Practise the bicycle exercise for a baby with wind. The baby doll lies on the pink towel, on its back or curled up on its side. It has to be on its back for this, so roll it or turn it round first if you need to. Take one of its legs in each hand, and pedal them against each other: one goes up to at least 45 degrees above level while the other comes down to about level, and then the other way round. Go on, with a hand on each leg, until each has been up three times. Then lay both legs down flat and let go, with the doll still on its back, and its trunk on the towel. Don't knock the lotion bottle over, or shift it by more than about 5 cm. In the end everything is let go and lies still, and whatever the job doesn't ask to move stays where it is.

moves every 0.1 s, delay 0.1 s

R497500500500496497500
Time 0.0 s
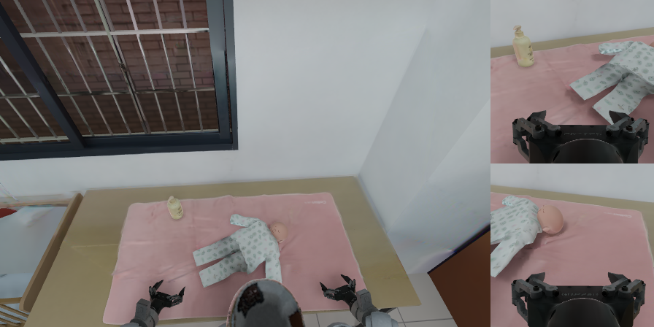C546 R591788349476561575595499531102e591744204 L422784343521557579597500475102e423737195

R493500501501492495500
R485500502502482489500
R479501503502475484500e551475511
R476501503502470481500e560472519
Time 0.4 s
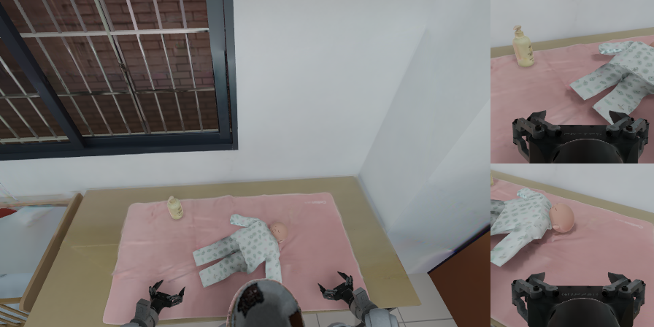C546 R587787350470562572587487548102e600740207 L422784343521557579597500475102e423737195

R474502502502468479500
R474502503502467479500
R472501503502467479500
R472499504503466478500
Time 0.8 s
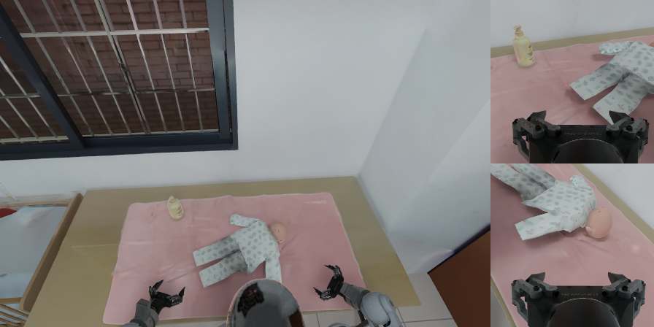C546 R577788351460570558549463579102e623730219 L422784343521557579597500475102e423737195

R471498504503466479500
R471499504503466479500
R471501504503466479500
R470503503503466479500
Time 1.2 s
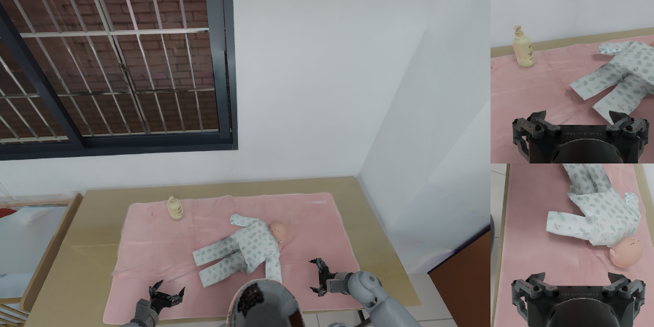C546 R565788352459581542493451587102e641716245 L422784343521557579597500475102e423737195

R470504503503466478500
R470507502503466478500
R472510502503466477500
R472513501502466477500
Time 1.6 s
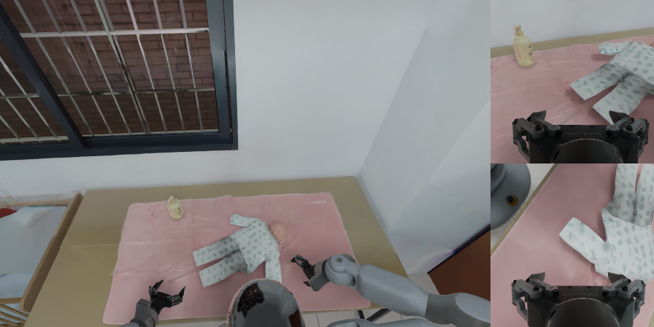C546 R553790354468590530441456568102e646686288 L422784343521557579597500475102e423737195

R469511504502466478500
R469510505503466478500
R469510506504466478500
R472509505503471482500
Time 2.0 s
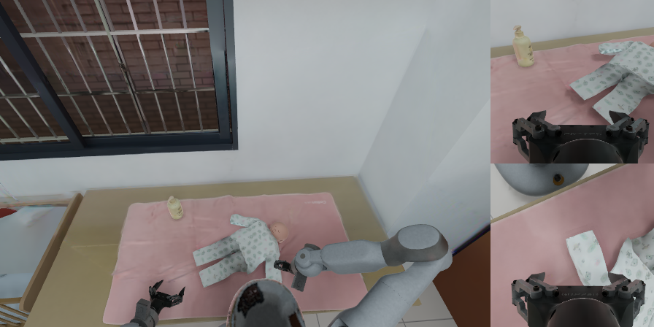C546 R541795355486596523406480527102e622666327 L422784343521557579597500475102e423737195

R475508504502476485500
R484505503501484489500
R489503502501490494500
R496501502501496497500
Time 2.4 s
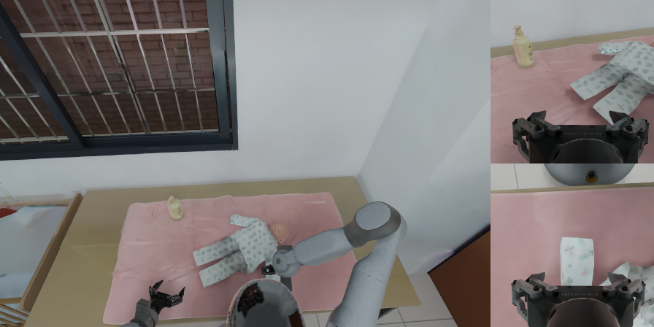C546 R533797356498597524400498497102e599661342 L422784343521557579597500475102e423737195

hold
hold
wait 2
R499507502
R499513503
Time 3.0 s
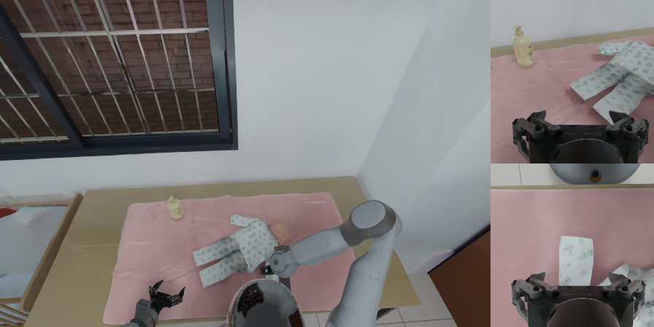C546 R533798356499597525400500495102e596662344 L422784343521557579597500475102e423737195

R500523505
R501530506
R502533506
R501533507
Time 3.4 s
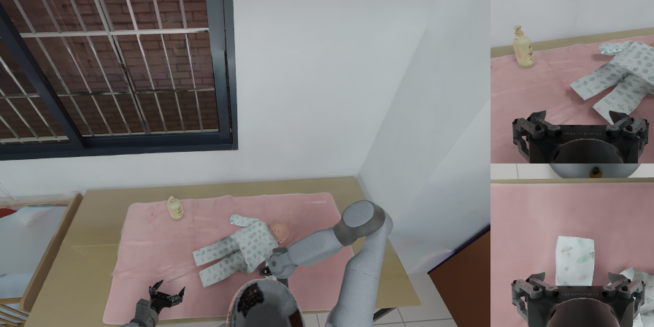C546 R532807358499597525400500495102e593668348 L422784343521557579597500475102e423737195

R501530506
R501526505
R501518504
R501512503
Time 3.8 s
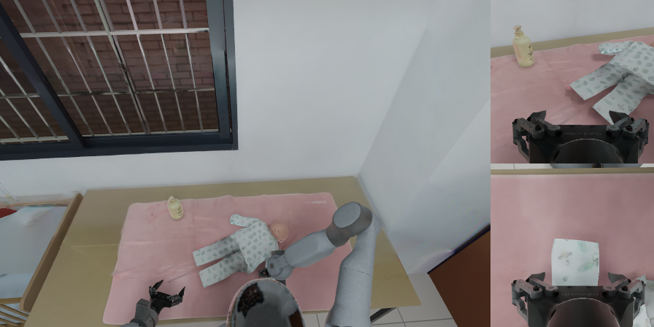C546 R532818361499597524400500495102e590676352 L422784343521557579597500475102e423737195

R501506502
R501502500e504503499
Re505502499
hold
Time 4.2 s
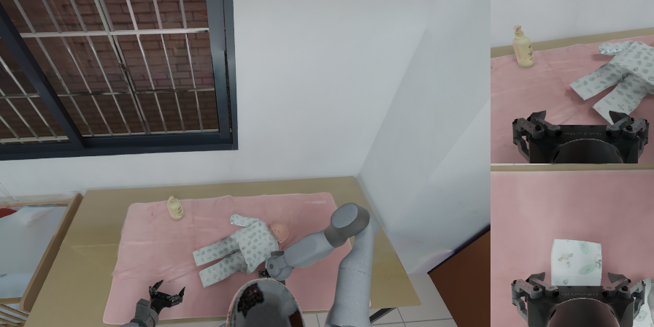C546 R532820361499597525400501495102e590679353 L422784343521557579597500475102e423737195

hold
hold
R501500500500500501460
R501500500500500501460
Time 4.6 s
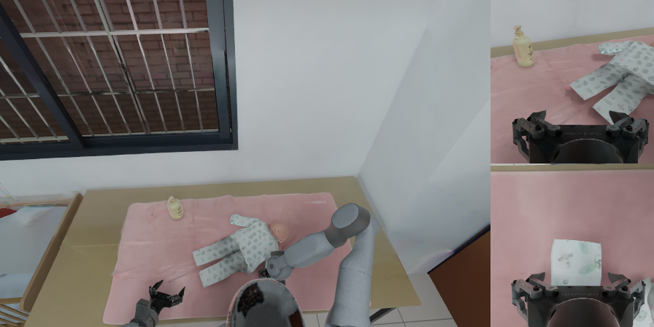C546 R532820362499597525400500495097e590679352 L422784343521557579597500475102e423737195

R501500499499500500460
R500500499499500500460
R500500499500500500460
R500500499500500500460
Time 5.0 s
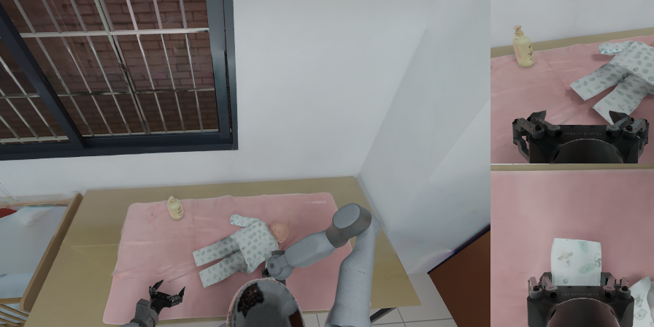C546 R532820362499597524400500495071e591679352 L422784343521557579597500475102e423737195

R500500499500500500460
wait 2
R500498500
R500495500
R501496502500498500490
R503498506500497500490
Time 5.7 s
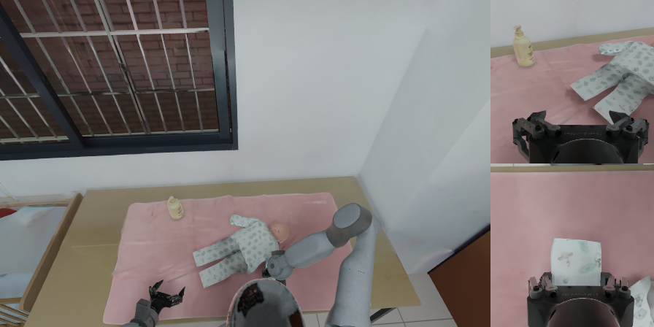C546 R532819361499597524400500495071e591678352 L422784343521557579597500475102e423737195

R505499514500494500490
R508499520501492500490
R511498529502489501490
R514498535501487501490
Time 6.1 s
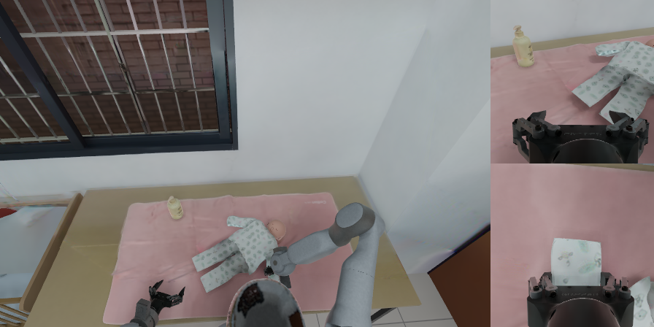C546 R534820365496597523401500483071e593676351 L422784343521557579597500475102e423737195

R516498540501487500490
R516498542502487500490
R515498543503488500490
R514497543502488500490
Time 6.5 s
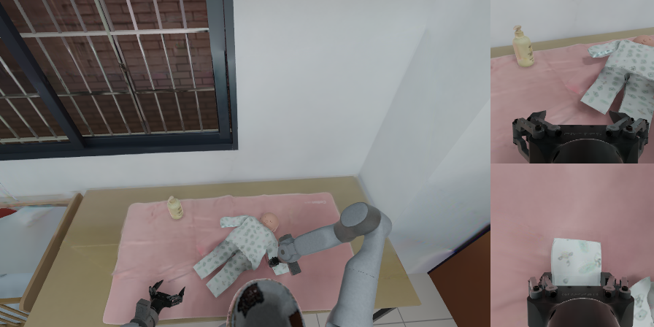C546 R539820377490597520408499462071e595672349 L422784343521557579597500475102e423737195

R513497544502488499490
R511497546503488500490e500503501
R509497546503487500490e499505502
R509498544502488500490
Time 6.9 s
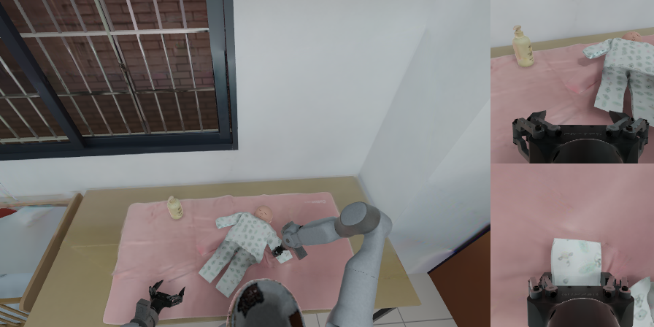C546 R542820392486597518418499443071e595672349 L422784343521557579597500475102e423737195

R508497545502489500490
R507497545502488500490
R505498545502488499490
R504498545502488499490
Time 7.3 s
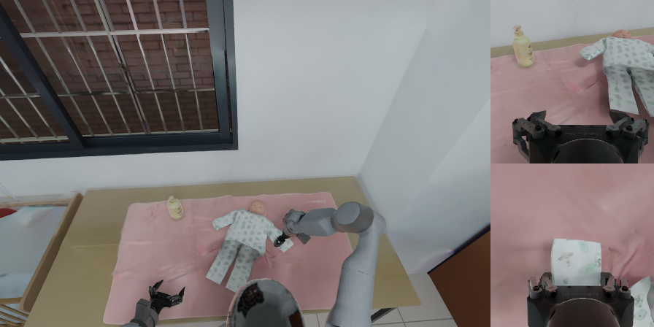C546 R544820406482597515430498429071e591675351 L422784343521557579597500475102e423737195

R502497545502488500490
R502497544502488500490
R500497545503488500490e486522509
R498497545503488500490e485526508
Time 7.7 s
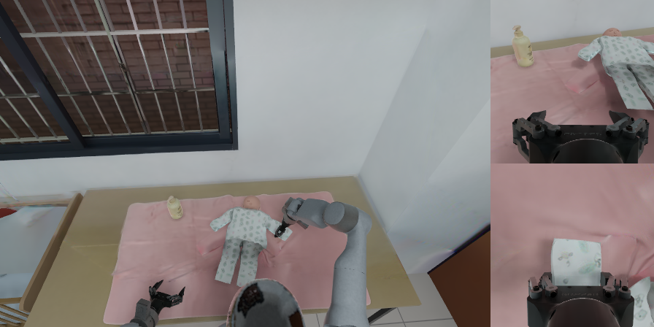C546 R544820420480597511446498416071e583681355 L422784343521557579597500475102e423737195

R497497545502489501490
R497496545502489500490
R497496539503491500490
R497496533503493500490
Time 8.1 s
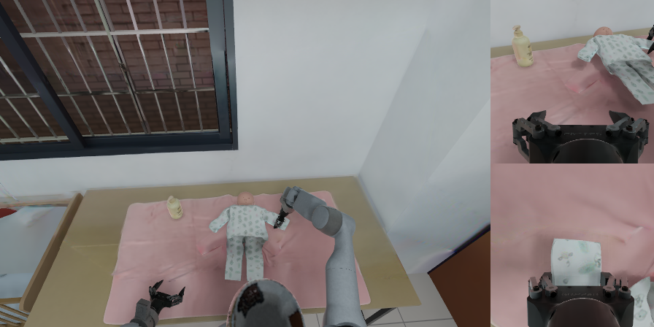C546 R542820434477597507461498408071e576692358 L422784343521557579597500475102e423737195

R499496524502496500490
R500496518502498500490
R500497511
R501497507
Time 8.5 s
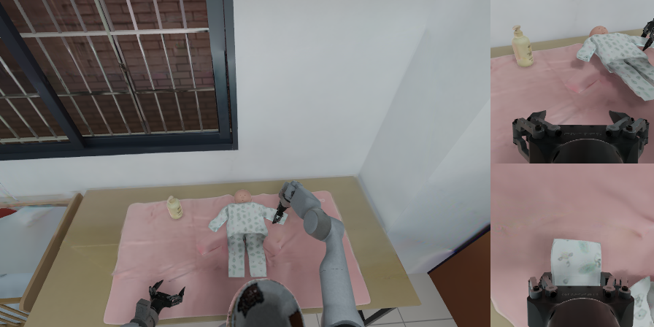C546 R541820441476597507467498406071e570700359 L422784343521557579597500475102e423737195

R501497505
R501497505
R501497505
R501496505
R501497503
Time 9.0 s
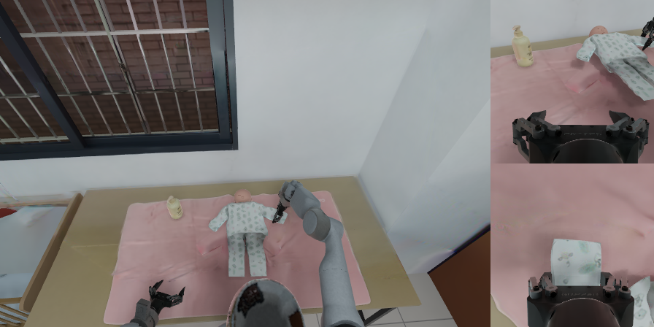C546 R541820442476597507467499406071e570701359 L422784343521557579597500475102e423737195

R501498502
R500498502
hold
hold
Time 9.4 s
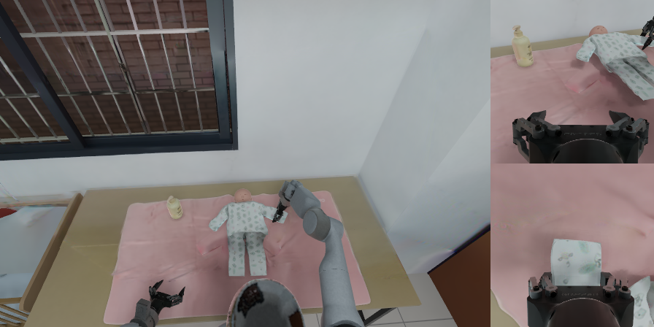C546 R541819442476597508467500406071e570701359 L422784343521557579597500475102e423737195

hold
hold
R500501499500500500521 L500500500500500500460
R500501499500500500521 L500500500500500500460
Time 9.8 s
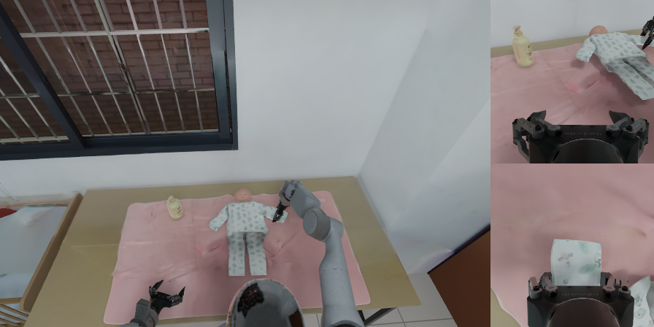C546 R541819443476597508467500406071e570701359 L422784343521557579597500475097e423737195

R499500499500500500518 L500500500500500500468
R499501498500500500505 L500500500500500500488
R500502498
hold
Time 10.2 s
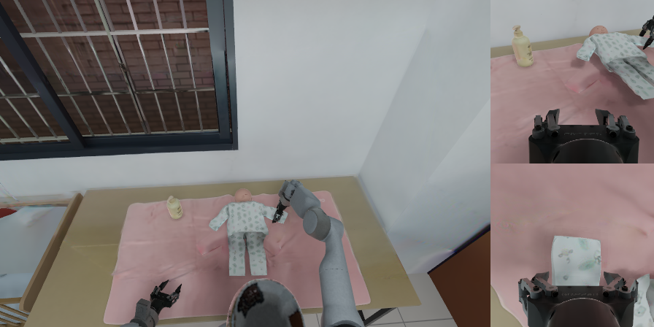C546 R541819443477597509467500406090e570700359 L422784343521557579597500475060e423737195

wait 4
R502492500 L503501501499499498500
R503484499 L507503502497498495500
R507465497501499500500 L516506506494496490500e485504510
R510452493 L523508509492495486500e481508515
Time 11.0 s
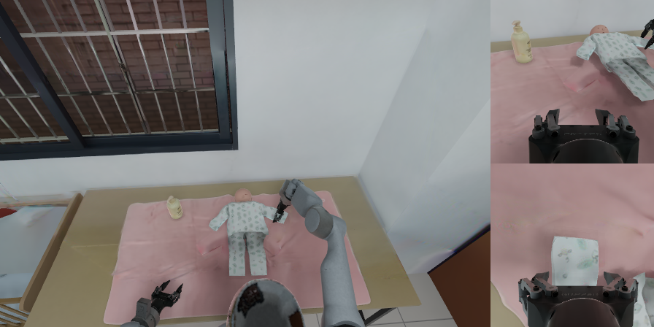C546 R542815442476597508467500406090e572694358 L424786344522559578597493478060e422738197

R505456474509491500500 L530511510490495482500
R498466454518483500500 L532513512488493480500
R487480427520477501500e555433461 L531516510487493480500e448487529
R481487417522474501500e551450459 L532517509487493480500e462497529
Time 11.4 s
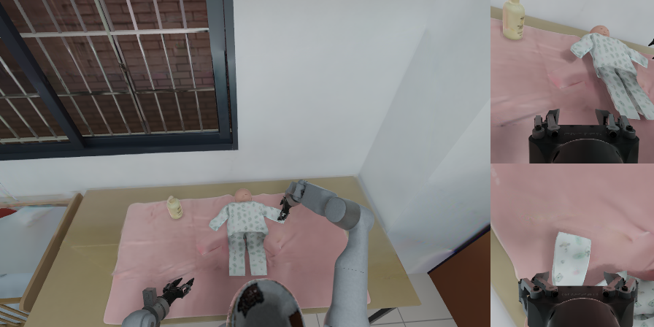C546 R545798435475594524482520404090e585670351 L436789349532562572593463491060e409739205

R476495414522474503500 L531517510487493480500
R478501416522475503500 L531515511487493479500
R484510420521476501500 L531515512487492479500e491518527
R485516422521477501500 L530515512488492480500e490515526
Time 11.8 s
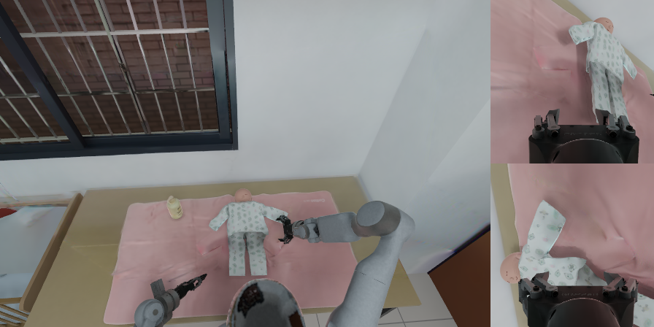C546 R538795406459579546516555418090e601659340 L450795354545562565576435510060e400744216

R486520426521477501500 L530516511488493480500
R490525425520478501500 L530516511487493480500
R492522438517482500500e485539525 L525514511489493482500e493509523
R494521447513485500500e475538527 L521512510491494485500e486500521
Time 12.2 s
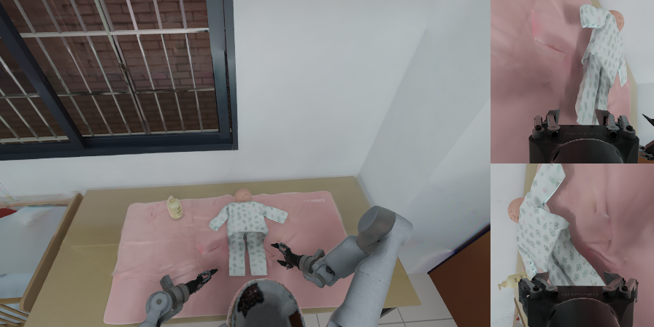C546 R533800379440560553536579451090e604669343 L463801359556557560551419529060e399751225

R493514464510488499500 L513511505493496491500
R500513477505493499500 L508507503496498495500
R499505491503497500500e485509509 L504503502498499497500e489493508
R501503497e488503506 Le488491506
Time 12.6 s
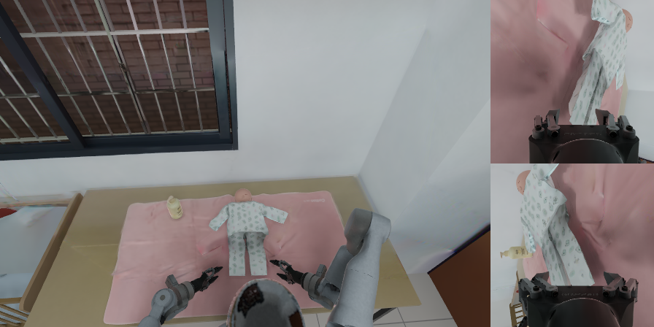C546 R531805366432552552541585467090e598680350 L468804362561554559538416538060e396752230

L499502499
hold
hold
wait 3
R495507504502499503470 L506506505503500497500
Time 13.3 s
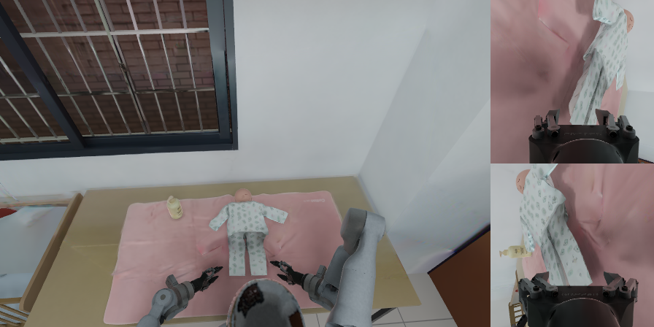C546 R531805366432553552542585468090e595682351 L468804362561554559538416538060e394750232

R490514508505499506470 L512512509506500495500
R484526515509500510479e486558511 L518525514508500491500e507515514
R479534519511500513494e478574510 L524530520511500487500e510521523
R475532517509499510500 L521532520508499491500
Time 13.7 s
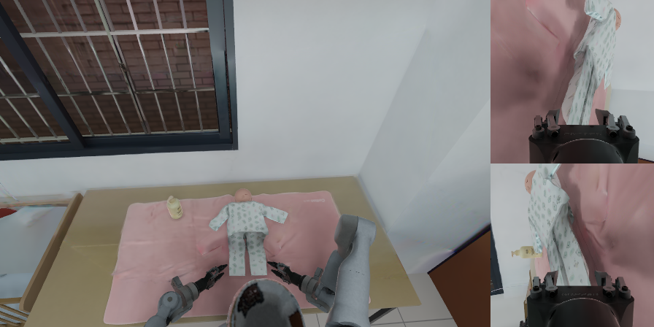C546 R526811370427539556531592477061e593695353 L475808367566538564528408527060e397755235

R477524519507500507500 L521526520505499493500
R478511520504500504500e480521503 L520512521503500496500e509516524
R479504518e478505506 L517508519e502509524
R480499515 L515502516
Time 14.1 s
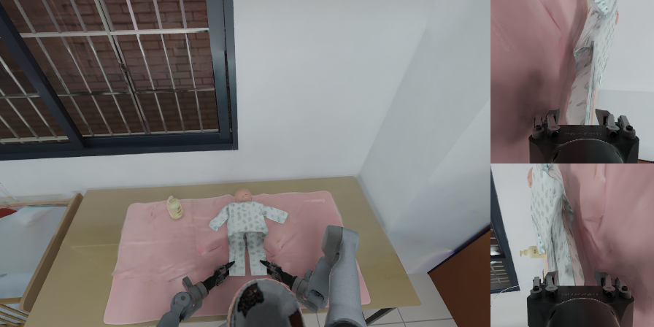C546 R517820377424528558523596484060e586712354 L484816375569528567520404520060e403764244

R484500514 L515501514
R488500511 L511501510
R492500507 L506500507e496500510
R497500504 L502501503e493497507
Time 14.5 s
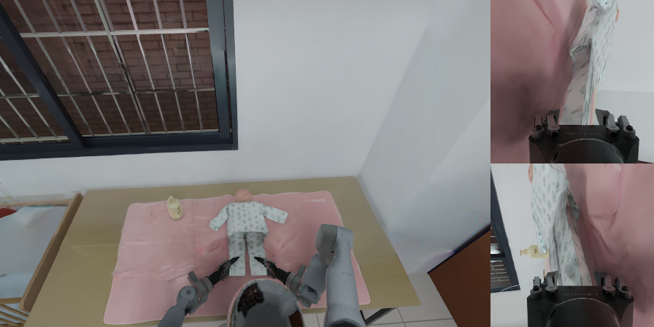C546 R511820381423528558523596484060e581712355 L489816381569528567519404520060e405767249

R498500502
hold
hold
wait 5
R500500501498500503460 L500501500502500499460
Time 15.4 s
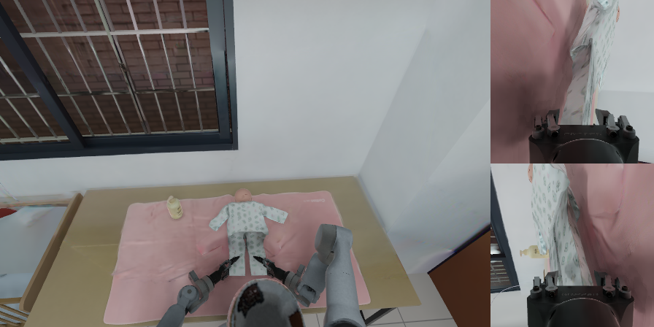C546 R510820382423528558523596484060e581712355 L489817381569528567520404520060e403766251

R501501500497500505460 L500501500504500498460
R501501500497500507460 L500504499506500497460
R502502500497500508460 L501502500508500495461
R502497501495500505460 L502502500504500497462
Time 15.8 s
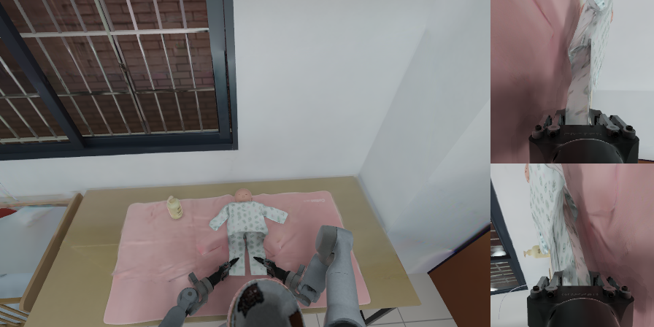C546 R510820382421524556516597480041e582713355 L489817381570521569517402513038e404767251

R502493501493500502461 L502501500501500499462e496498505
R502482503486500501490 L502499500e494497505
R503474504480500502490 L502499498
R503467510476500502490 L503499498
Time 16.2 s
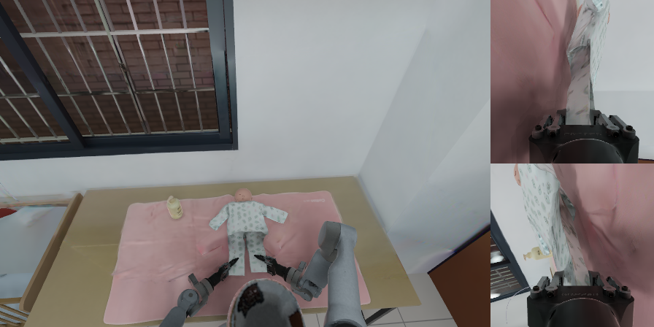C546 R510815383420530551512593465039e584705355 L488818382569519569516402511037e403767252

R504464515473500503490e501431497 L503499498
R503464521472499501490e504432491 L503499498
R503465526471498499490 L503499498
R503470528475498499490 L503499498
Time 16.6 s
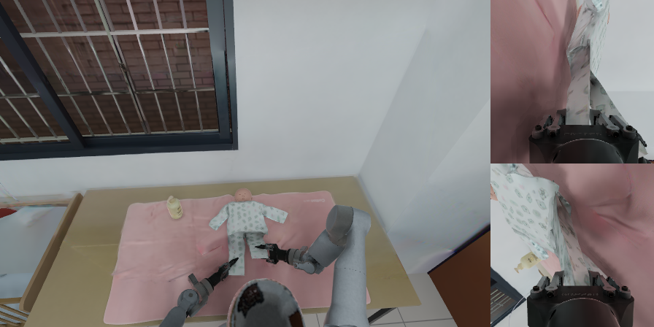C546 R511803387419549533512569428039e586680354 L488818382569519570515402511037e403767252

R502476529480498499490e527483485 L502499498e495497504
R502484525486499499490e538500486 L502499499e494497504
R502488521490500500490e528506491
R501493515497501500490
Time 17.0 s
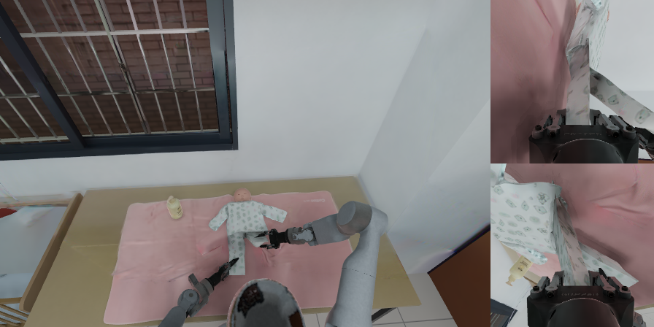C546 R511795394420558513517544412039e592670350 L489817382570518569515402511037e402766253

R501498510
R501500505
R501501504
R501501504
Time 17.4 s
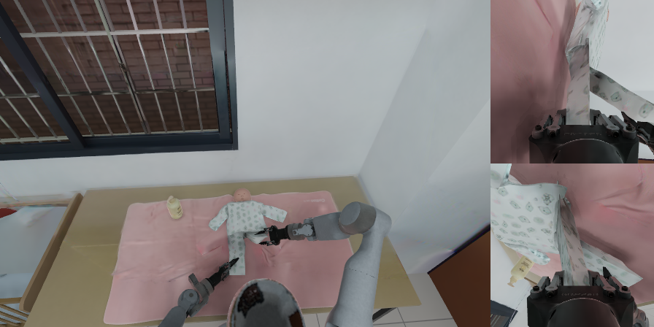C546 R511794396419558512517543411038e594671349 L489817382570518569515402511037e402766253

R501501504
R501501504
R501501504
R501501504
R501501504
R501501504
R501501504
R501501504
R501503500504502500490 L501496500496500500490
R501505497508502500490 L501492500492499499490
R501512486514502501490e529519491 L501482502485499499490
R501518478520503501490e536530489 L502475504479498499490
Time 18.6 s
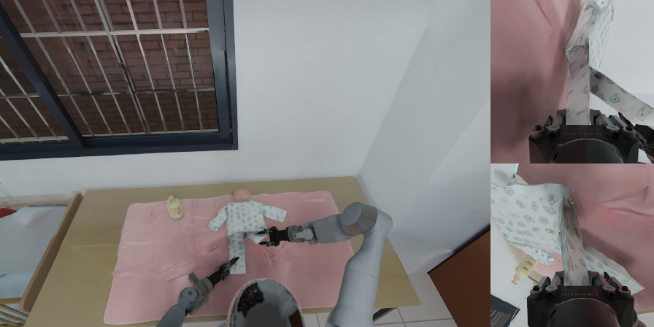C546 R511795396420556519517553417038e596673348 L490815382569524568513403520037e401765254

R499525473524504503490 L501466511474498500490
R498530470528503502490 L501462515470497500490
R497536471527502500490 L501462521469498500490
R497540474525501499490e473559516 L502464525469498499490
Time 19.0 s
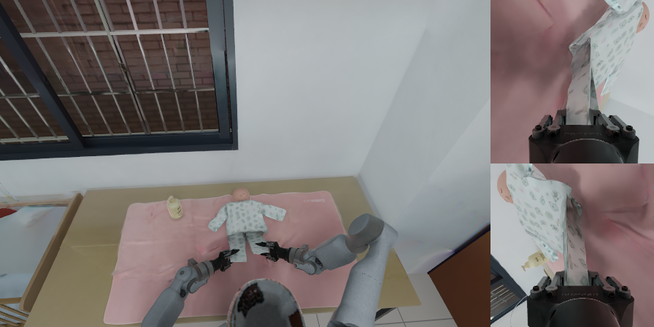C546 R511804389419540543512582445036e604690348 L490803385568549554510420559037e399764262

R495539479522500498490e461555518 L500471528473497500490e528514560
R495539481519499496490 L501478527476497499490e537515556
R496530486512499497490 L502485521483497497490
R496523488507499498490e475526505 L500491516489497498490
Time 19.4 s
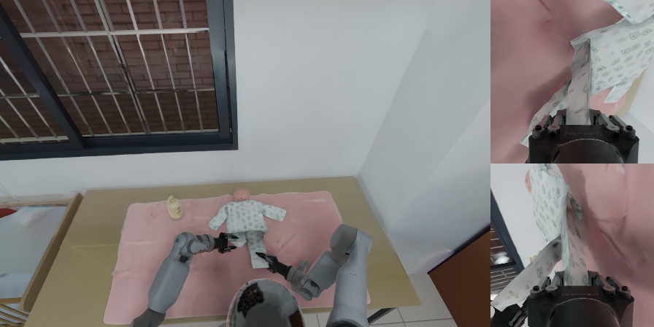C546 R511815385421524557511596475037e594710352 L490792394568565534508447584037e407768284

R497510490499498499490e473502510 L500499505498498499490e516509502
R497502490492497499490 L499504498505499499490e516514482
R499488494485498500490 L500512487514500499490
R499480496479498502490e489449510 L499517480520501500490
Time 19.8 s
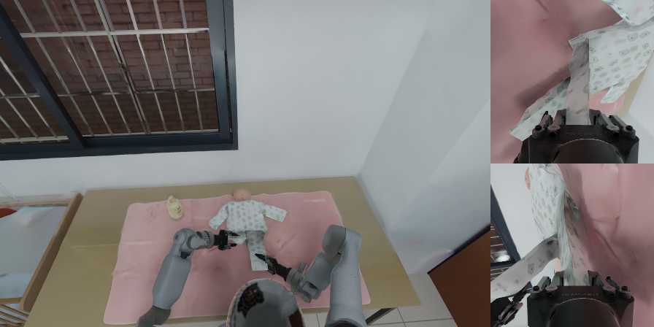C546 R511816385421525556512596473037e588709354 L490792395568564536508445583037e412771283

R500472501474498502490e487435507 L499525474525502500490e502507426
R500468506472497502490 L497531473529502500490e505502422
R501467513470497501490 L497535476529502499490
R500467518469497500490 L497538479529502499490
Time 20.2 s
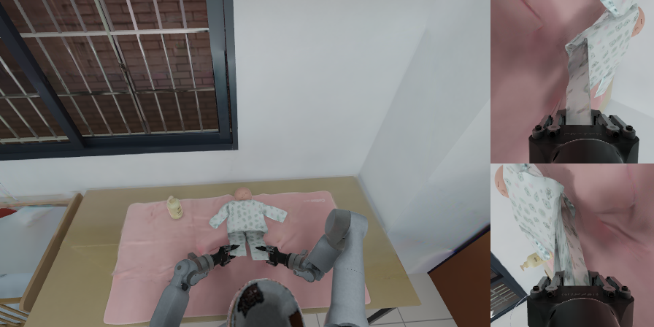C546 R511805388419543541511578439038e586686355 L490802387568545558512415552037e412773257

R500472521474497499490e506458487 L498536485525502499490
R500478522478497499490e531483484 L499535489523502499490e487493497
R500485518485498500490 L499527493515501500490e479492510
R499489515490499500490 L498522496508501501490
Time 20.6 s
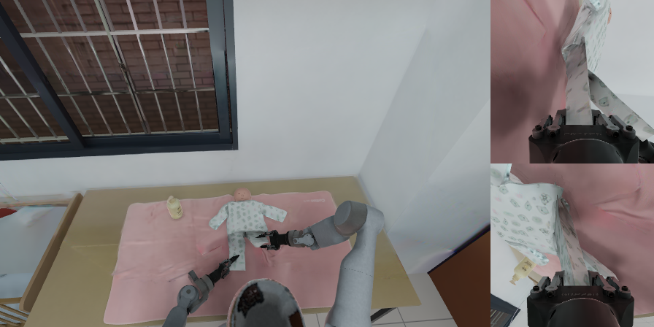C546 R511796394420557518516549414038e590671350 L489813382569521569514402516037e413771246

R499497506499501500490e520508493 L499510499500500501490
R499502499507501501490e526512491 L499501499492500501490
R499510488514503502490 L499487502484499500490e482490505
R499516479520503502490 L499478505478498500490e479489510
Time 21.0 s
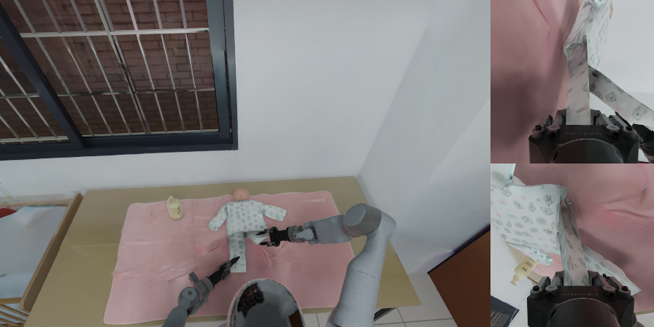C546 R511795396420556520516552416038e598674348 L490814382570523568513403520037e410770249

R499525471524503502490e521539497 L501470510474498501490
R499531469528503502490e510552503 L502464515470497500490
R497535470527502501490 L501463522469497500490
R495539472525500498490 L500466526469497500490
